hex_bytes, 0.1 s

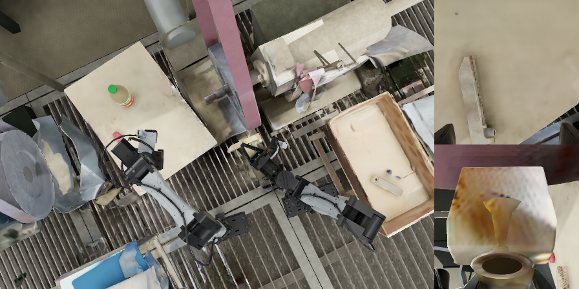R 96 1305 81, -74 5 67, 5 100 -1, 27. L -233 1323 55, -1 97 26, 100 2 -5, 60. Camera 1487, 0 100 7, 100 0 0

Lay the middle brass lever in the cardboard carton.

8008008007FA809803FFF7EB7BB84C7F275E7BB647
